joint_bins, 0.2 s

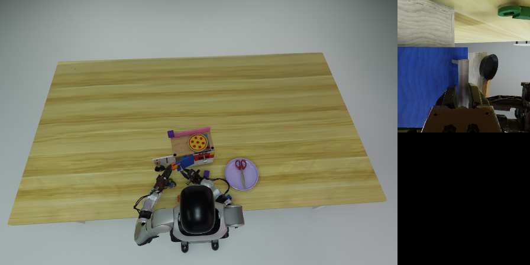R joints -9 -8 39 15 8 -5 17, 275 79 111, 58 80 -18, -81 59 0, 11. L joints 14 37 -8 -4 65 -21 19, 280 139 165, 88 -48 -1, 1 -2 100, 19. Camera -110 -7 1299, 46 -1 -89, -4 -100 -1

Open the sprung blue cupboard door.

128 128 128 128 128 128 128 0 128 129 128 129 127 127 129 0
